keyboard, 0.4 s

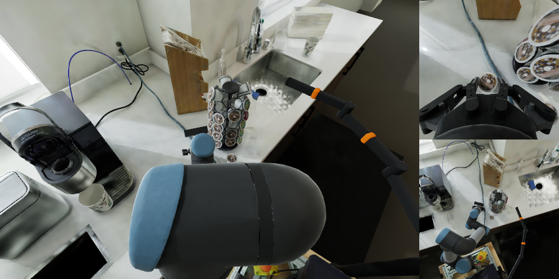R -55 751 469, -13 87 47, 97 1 25, 47. Camera 817, 0 82 58, 100 0 0

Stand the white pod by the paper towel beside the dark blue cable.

> f4 w1 x40
